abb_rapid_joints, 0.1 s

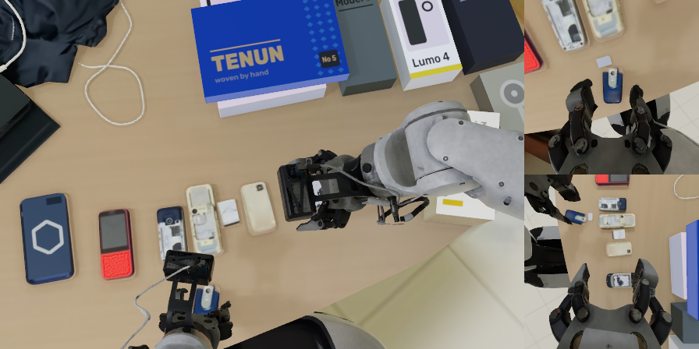R joints -13 -37 -2 -103 -29 -35 31, 367 -64 138, 0 68 -73, 100 0 0, 81. L joints 108 -77 -58 -127 94 17 -74, 239 107 38, 38 -11 -92, -27 -96 0, 60. Camera 230 12 910, 23 -4 -97, -17 -99 0
T_ROB_R: MoveAbsJ [-13.3,-36.8,-2.0,-103.3,-28.8,-34.8,30.7], vmax, fine, tool0;
T_ROB_R: g_MoveTo 81.3;
T_ROB_L: MoveAbsJ [107.8,-76.6,-57.7,-127.3,94.3,17.2,-74.4], vmax, fine, tool0;
T_ROB_L: g_MoveTo 60.2;

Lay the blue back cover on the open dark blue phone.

T_ROB_R: g_MoveTo 82.6;
T_ROB_L: MoveAbsJ [108.0,-76.7,-57.6,-125.6,94.0,17.3,-72.4], vmax, fine, tool0;
T_ROB_L: g_MoveTo 60.1;
